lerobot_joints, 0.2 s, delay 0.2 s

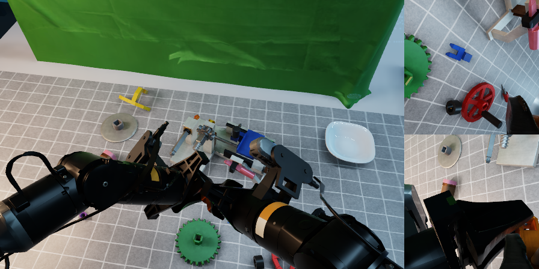R joints 43 79 -68 3 35 59, 282 -11 226, 51 49 -71, -6 -80 -60, 24. L joints -32 85 -67 -29 41 -55, 309 28 182, 37 -58 -73, 49 -55 68, 21. Camera 93 -7 661, 57 9 -82, 16 -99 0
{"right_j1.pos": 42.7, "right_j2.pos": 79.0, "right_j3.pos": -67.9, "right_j4.pos": 3.4, "right_j5.pos": 34.9, "right_j6.pos": 58.7, "right_grip.pos": 24, "left_j1.pos": -32.1, "left_j2.pos": 84.7, "left_j3.pos": -67.0, "left_j4.pos": -29.0, "left_j5.pos": 40.5, "left_j6.pos": -55.1, "left_grip.pos": 21}

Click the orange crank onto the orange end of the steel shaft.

{"right_j1.pos": 42.4, "right_j2.pos": 78.8, "right_j3.pos": -67.0, "right_j4.pos": 3.3, "right_j5.pos": 34.7, "right_j6.pos": 59.3, "right_grip.pos": 24, "left_j1.pos": -32.1, "left_j2.pos": 84.7, "left_j3.pos": -67.0, "left_j4.pos": -29.0, "left_j5.pos": 40.5, "left_j6.pos": -55.1, "left_grip.pos": 0}
